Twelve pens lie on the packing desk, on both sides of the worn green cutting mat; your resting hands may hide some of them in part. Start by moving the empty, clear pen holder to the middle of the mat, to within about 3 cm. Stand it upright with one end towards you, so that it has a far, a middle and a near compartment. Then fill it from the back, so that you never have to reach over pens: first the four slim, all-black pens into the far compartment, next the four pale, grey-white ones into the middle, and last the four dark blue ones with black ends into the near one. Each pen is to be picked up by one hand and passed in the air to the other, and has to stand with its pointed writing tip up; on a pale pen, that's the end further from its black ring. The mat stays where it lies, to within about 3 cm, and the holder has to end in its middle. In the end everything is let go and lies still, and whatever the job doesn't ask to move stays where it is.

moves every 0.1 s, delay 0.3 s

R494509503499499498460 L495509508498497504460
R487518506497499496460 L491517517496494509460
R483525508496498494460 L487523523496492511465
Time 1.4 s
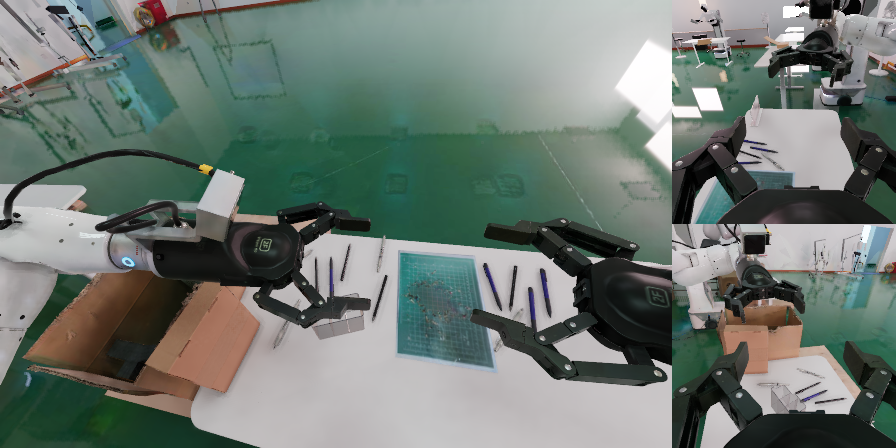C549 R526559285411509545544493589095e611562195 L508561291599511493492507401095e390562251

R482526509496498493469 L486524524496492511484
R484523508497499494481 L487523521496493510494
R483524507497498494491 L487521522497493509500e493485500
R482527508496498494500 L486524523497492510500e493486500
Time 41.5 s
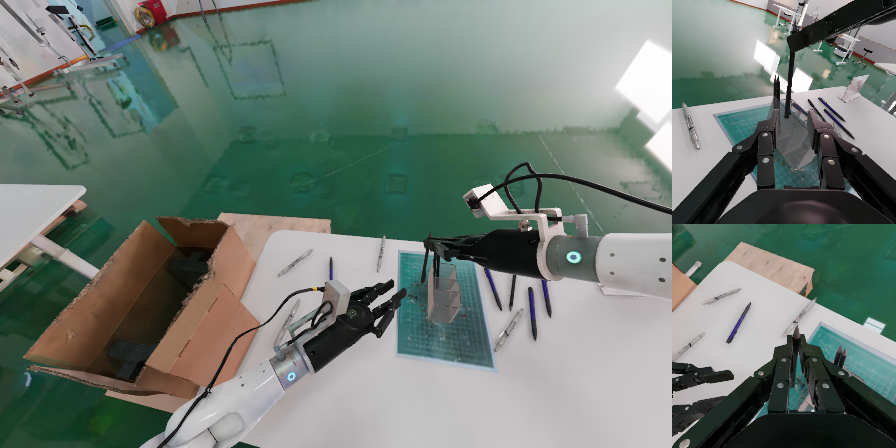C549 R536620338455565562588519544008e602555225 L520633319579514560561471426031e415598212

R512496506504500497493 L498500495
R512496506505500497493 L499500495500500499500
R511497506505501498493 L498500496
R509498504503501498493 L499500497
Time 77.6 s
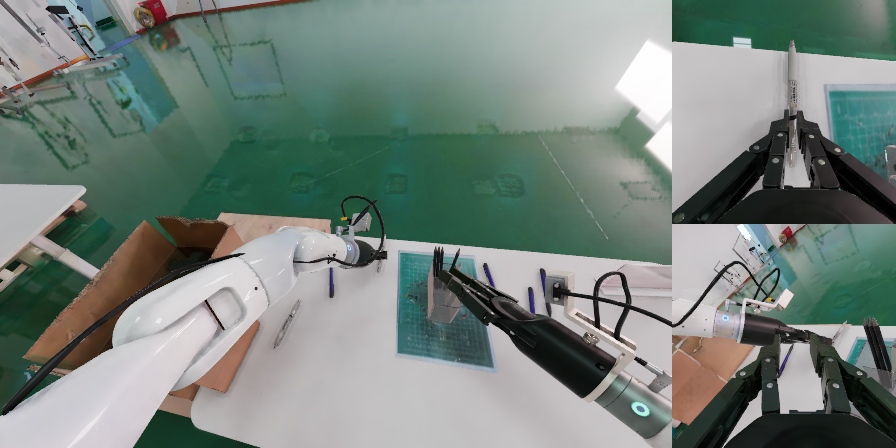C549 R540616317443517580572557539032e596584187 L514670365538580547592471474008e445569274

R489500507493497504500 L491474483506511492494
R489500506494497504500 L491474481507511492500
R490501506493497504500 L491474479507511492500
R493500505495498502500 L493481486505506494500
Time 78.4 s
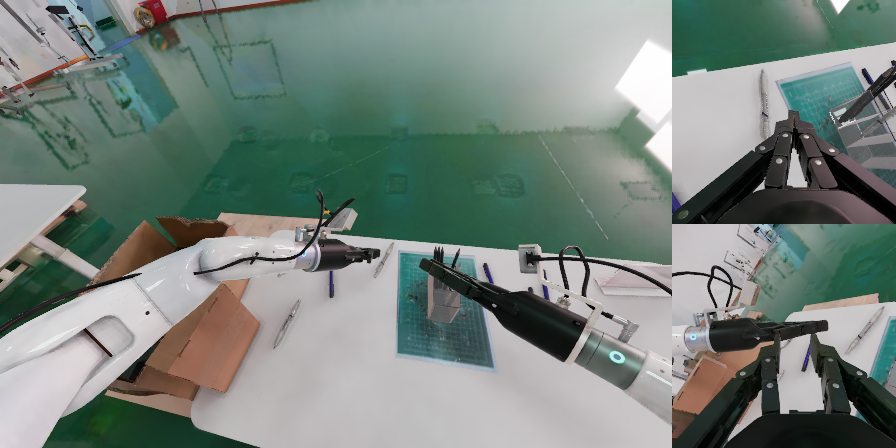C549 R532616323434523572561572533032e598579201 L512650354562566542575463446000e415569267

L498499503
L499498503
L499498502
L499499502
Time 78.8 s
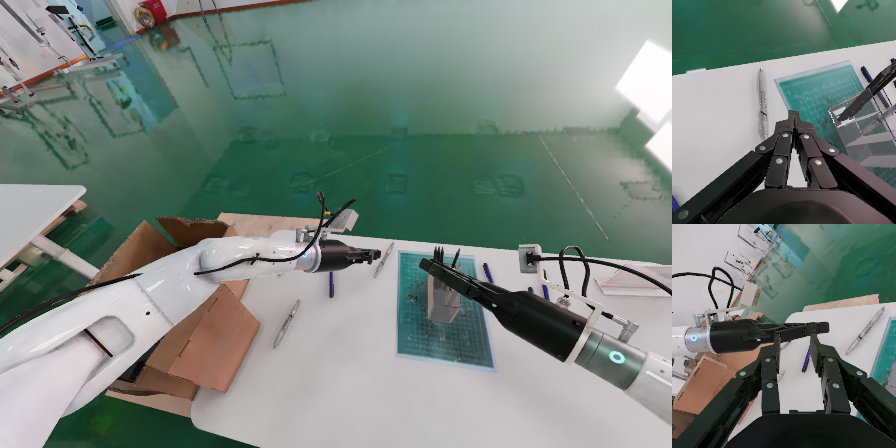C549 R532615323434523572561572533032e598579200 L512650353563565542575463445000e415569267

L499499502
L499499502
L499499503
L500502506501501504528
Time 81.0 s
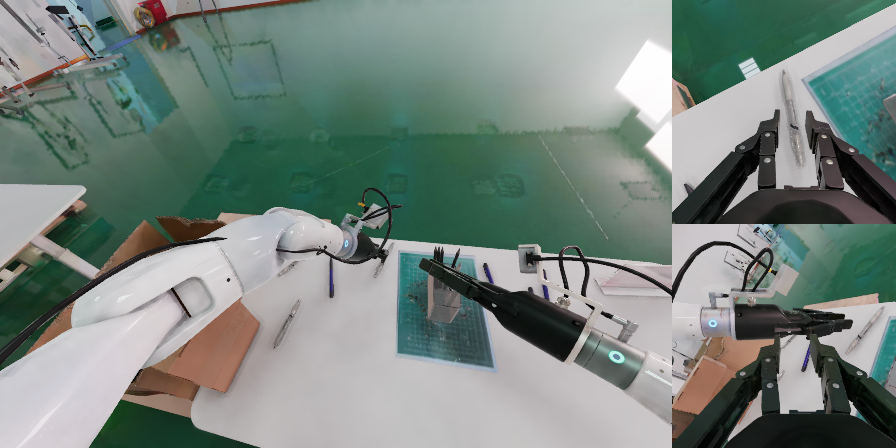C549 R532616323434523572561572533032e598579201 L515660362540580545575499434027e439562278

L500498502
L500498501
L500498501
L500499502
L498499502
L499499502
L500498502
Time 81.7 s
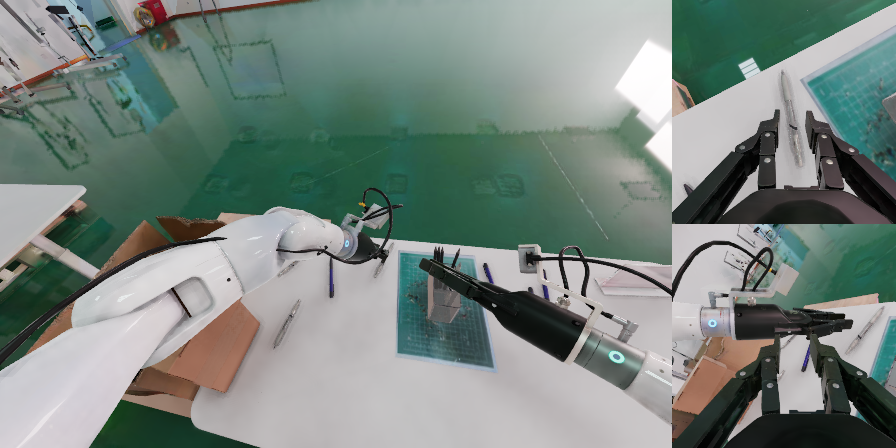C549 R532616323434523572561572533032e598579201 L516660362540580545575499434027e439562278

L499499502
L500498502
L500498502
L499503500499497498500
L499508499498494497500
R499499501499499501500 L498512497498494497500
L500512497498495497500
R499499501498499500500 L501517498498496498500
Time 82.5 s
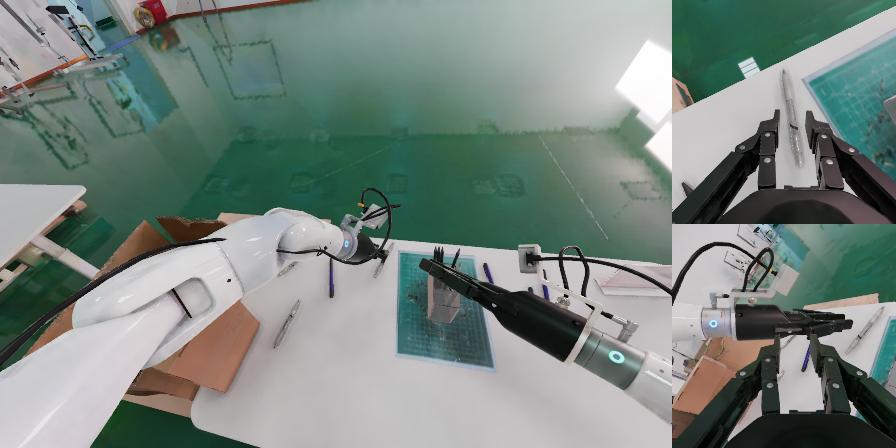C549 R532616323434523572561572533032e598579201 L515661362540580545577497437027e439563277

R498500501497499500500 L502522500
R499498502498499500500 L504519499
R500499502498499501500 L504513499
R500500501 L503506501501500499488
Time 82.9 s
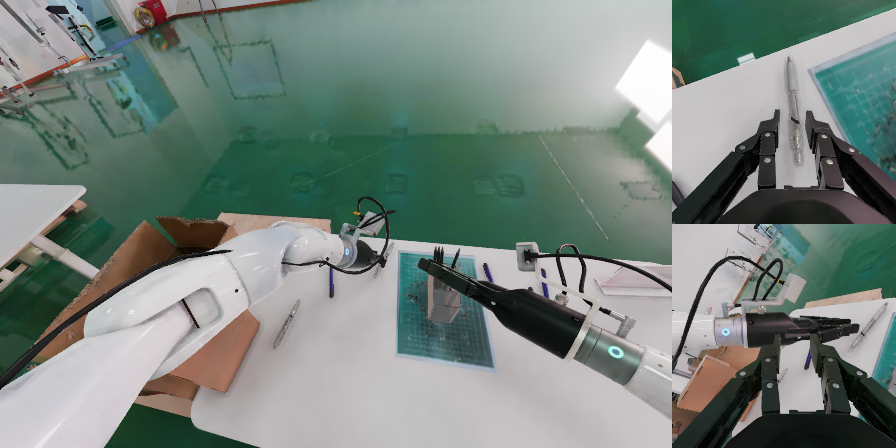C549 R531615323433524570560574532032e599578203 L514668361539580545581494442027e441566276

R498499501498499501500 L502504501500499500488
R497499501497498501500 L501501501500500500476
R497498502 L502498501500500500482
R497499502498499501500 L500498502500499499490
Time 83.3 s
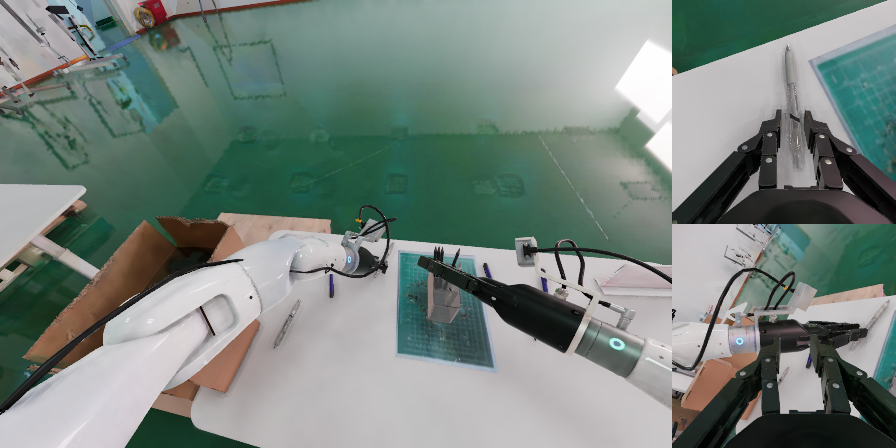C549 R531615324432526568559575531032e599577205 L515673361539580545581493442021e444569274

R497500502497499501500 L500498503501500500490
R498499502497499501500 L500494503501500500490
R497499501497498501500 L500491502
R497499501497498501500 L498482502500501499490
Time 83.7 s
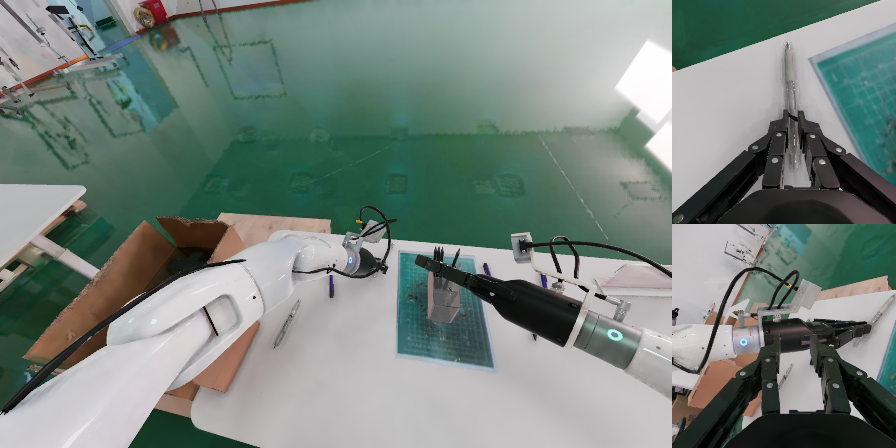C549 R530615325430527566557577529032e599575208 L515674361539580545582493443010e445569274

R497498502 L496475503501502498490
R497499502498499501500 L495469499501503494490
R497499501497499501500 L494468493501505491490e455491499
R498498501497499500500 L491469487502505490490
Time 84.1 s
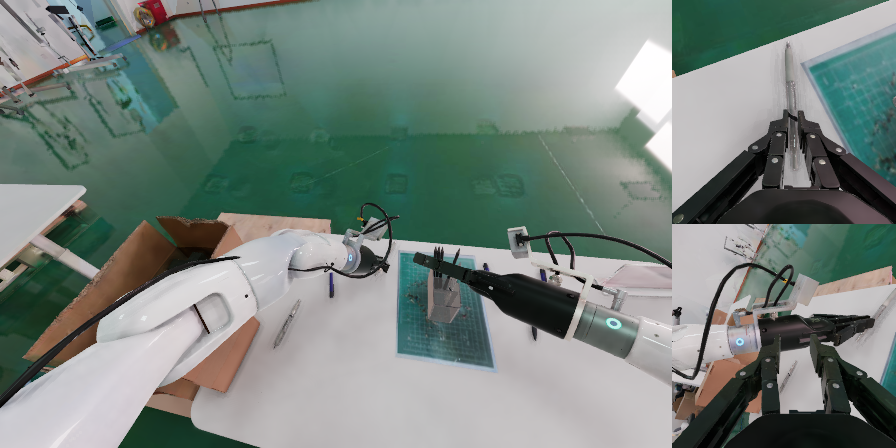C549 R529614325428529563555579527032e599573212 L516669360540580545581492441010e441568275

R498498501498499500500 L491470484503505489490
R499498501 L492478488502504491490
R499500501498499501500 L490479487501503491490
R498500501 L495473482503504489490
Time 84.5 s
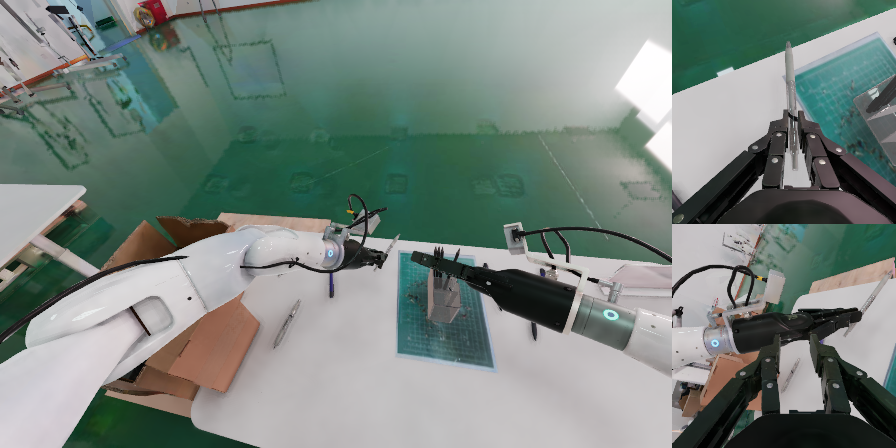C549 R528614326427530561554581524032e599572214 L516656355554573542573484434010e425565273

R498498501499499500500 L494475482502503489490
R498499500498499500500 L491477482502503490490
R498499501 L493473480503503489490
R498500501499499500500 L493476478502503490490
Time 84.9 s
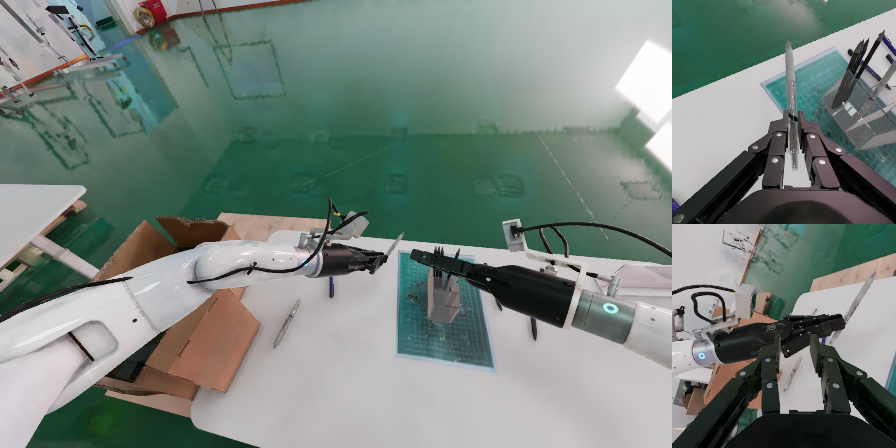C549 R528613327426531560553582523032e599571217 L515646347567563540565477428010e411567266

R499500501498499500500 L493478477502503490490
R499498501 L494478479503502490490
L494483482502502492490
L496487488501501494490
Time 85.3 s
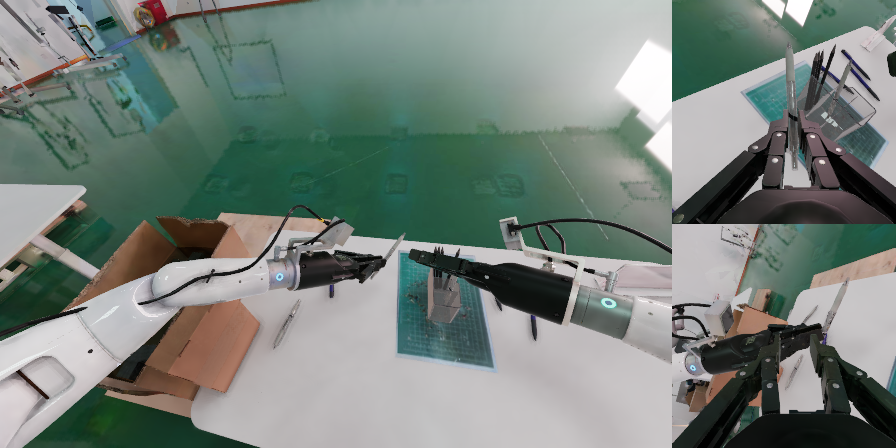C549 R527613327425532558553582522032e598569218 L514636338578550538556472422010e401570256

R500500501499500500500 L496489491501500495490
L497491491501501496490
L497492492501501496490
L497493495501500497490
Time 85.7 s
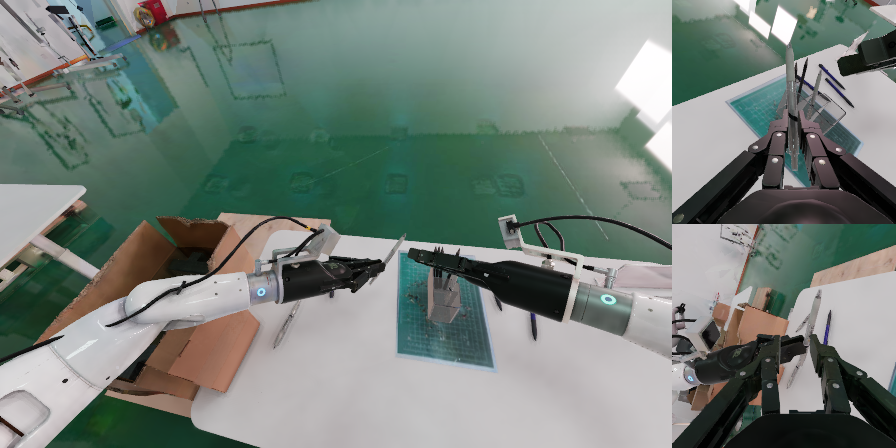C549 R527613327425533557552583521032e598569219 L512629331583540537551469420010e397574248

L498495495501500498490
L498494496501501498490
R499500500499500501500 L497495497501501498490
L497495497501500498490
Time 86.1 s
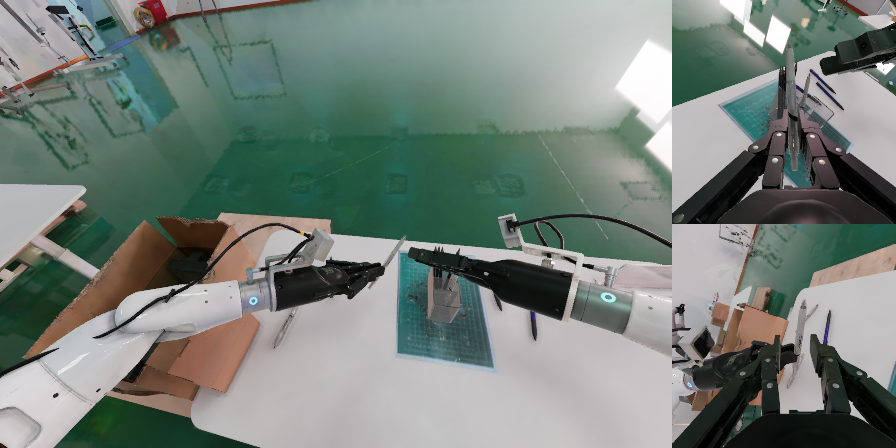C549 R527613327425533557552583520032e598568220 L512626327586536537548468418010e396576244

L499496497
L500497499
L498498503
L498499503
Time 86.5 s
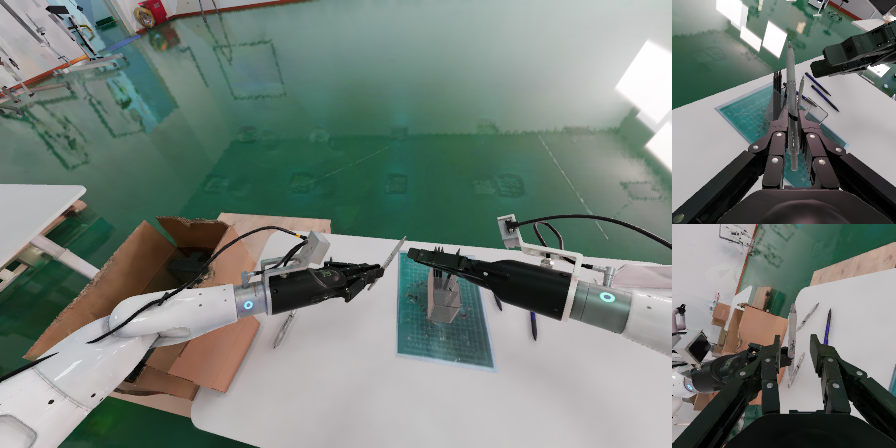C549 R526613327425533557552583520032e598568220 L511624325587533536546468417010e395577242

L498499503
L498499503
L498499503
L498499503
L498499503
L498499502
L499499502
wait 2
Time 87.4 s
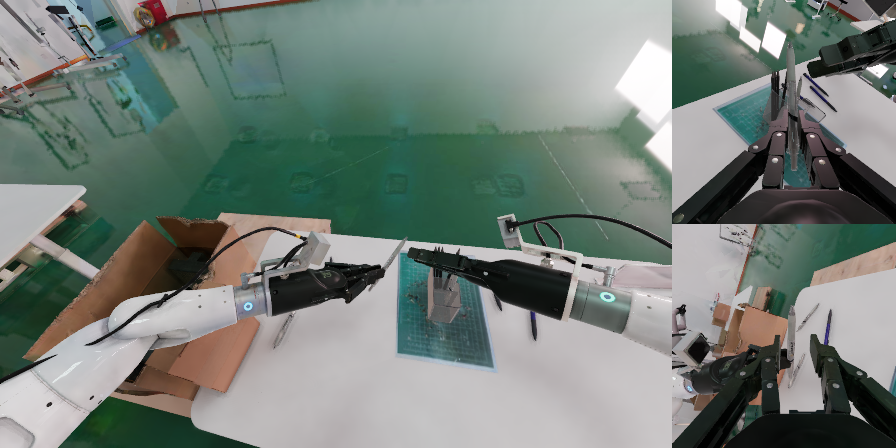C549 R526613327425533557552583520032e598568220 L511624325587533536546468417010e395577241

hold
R493501508
R487501515500499500500
R483503515
R484506511
R490507507500500499489
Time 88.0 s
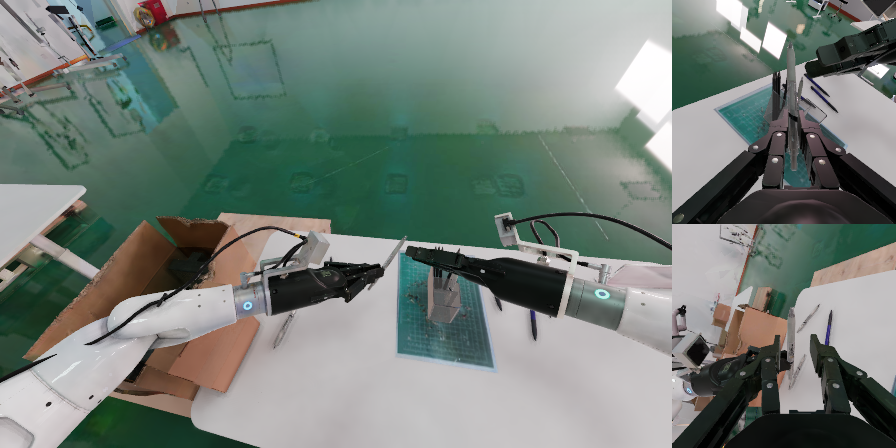C549 R525613329425533557551583520032e597568222 L511624325587533536547468417010e395577242

R495504505500500499489
R498502503500500499472
R499501501500500499477
R501501501500500500489
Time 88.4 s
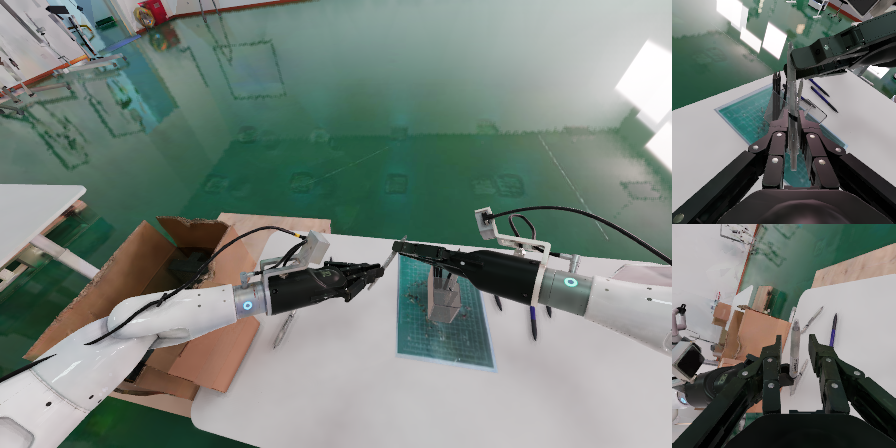C549 R519614333424533556551583520026e592569227 L511624325587533536547468417010e395577242

R501501500500500500491
R501500500500500500491 L500500499500500499518
R501500500500500500491 L500500499500500499518
L495495499499501501514
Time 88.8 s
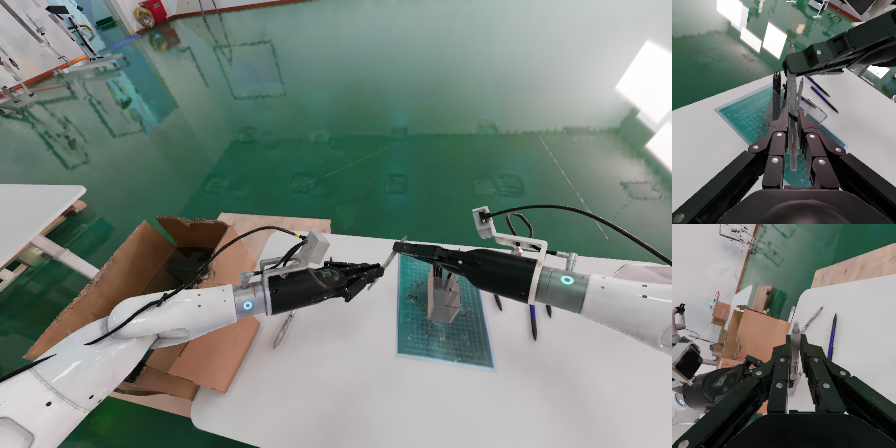C549 R519615334424533556552583520010e592569228 L511624325587533536547468418010e395577242

L490490499
R503500501503500497491 L480494507500501506500
R506500501505500494491 L475503510499501509500
R511502501506500492491 L471508515501500511500
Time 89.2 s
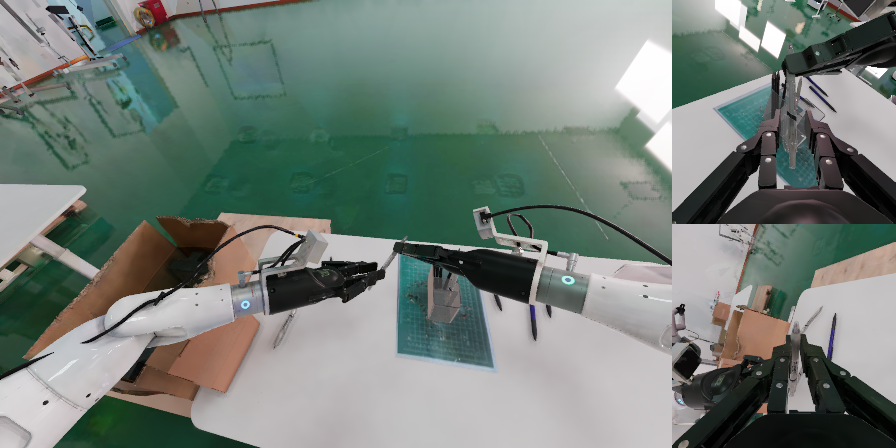C549 R519615334424534556551583520010e592568228 L510622325587533536546467417026e394575242

R513503501506500491491 L469514516500500512500
R511503501505500492491 L474513514499500511500
R511503501505499492491 L475512515499499510500
R512503501506499491491 L473516514500500511500
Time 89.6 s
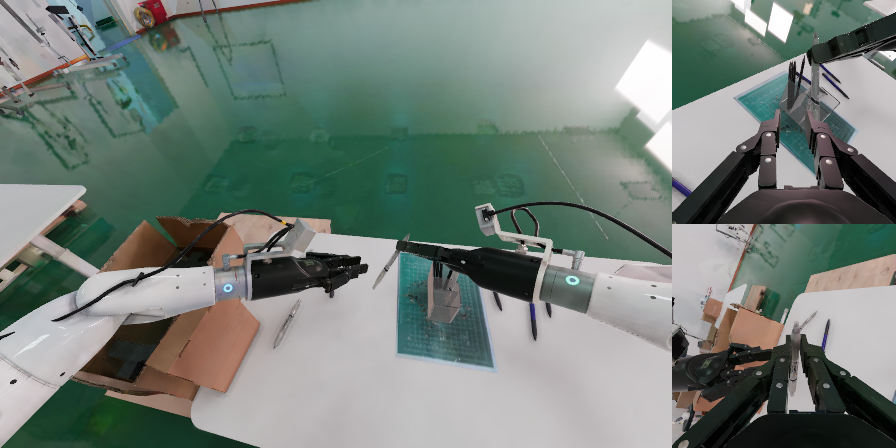C549 R521614334427536558558577526010e594568225 L500624329583544535549473417026e390567246

R514502502507499491491 L470518516500499512500
R509502501504500494491 L482510510500499508500
R510502500504500494491 L483510510500500508500
R512501500507499491491 L477516513499499511500
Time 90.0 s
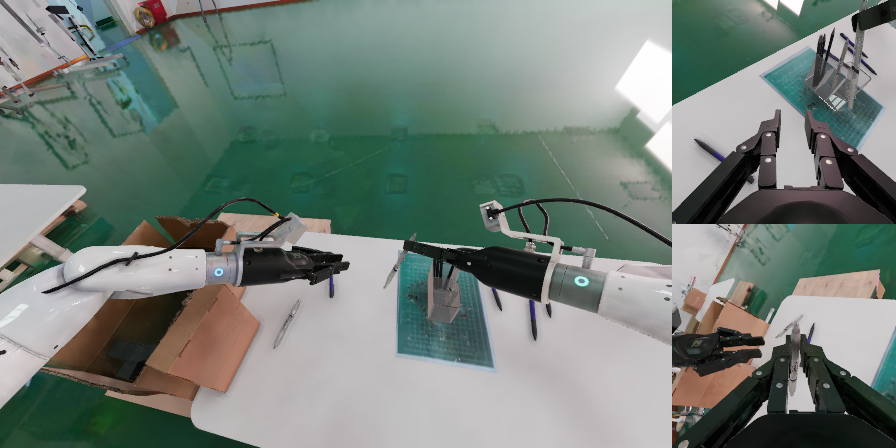C549 R525615334430539560566567533010e597567223 L489630336575557535554480418026e390561251

R515502502507500490491 L472518517499498512500
R510502501504500493491 L484511510500500508500
R510503500505500493491 L484512510499499508500
R513501501506499491491 L479517512499499510500
